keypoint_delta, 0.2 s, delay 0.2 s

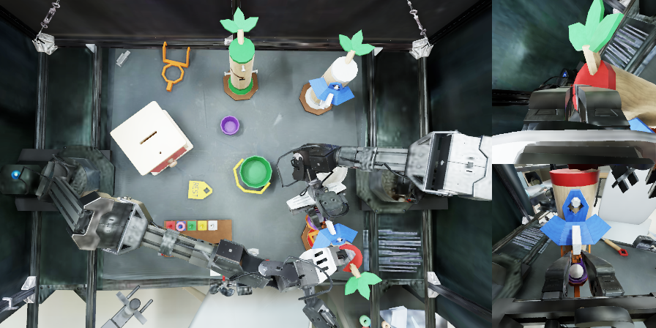R 237 733 -128, 33 33 -89, -94 0 -35, 17. L 251 609 -170, 94 34 3, -29 83 -48, 0. Camera 852, 3 100 6, 100 -3 0

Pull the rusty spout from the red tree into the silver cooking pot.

R490498526481504495513504508 L500524499494511504496512504
